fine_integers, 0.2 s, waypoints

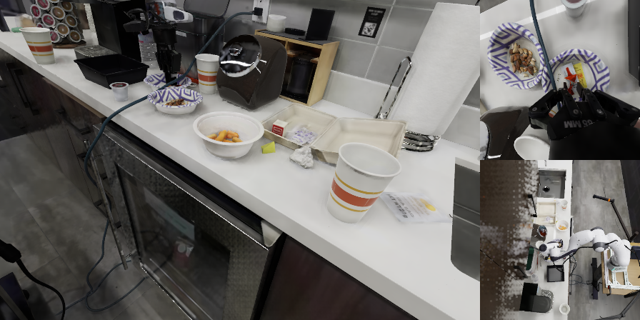R 696 -13 32, -5 -19 -98, 17 97 -20, 30. Camera 207 -687 304, 66 48 -58, 64 -76 10
69610,-1292,3204,-2656,-30787,3011,2992

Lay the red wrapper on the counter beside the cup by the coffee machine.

69600,-1245,2333,-2983,-31037,2666,2737
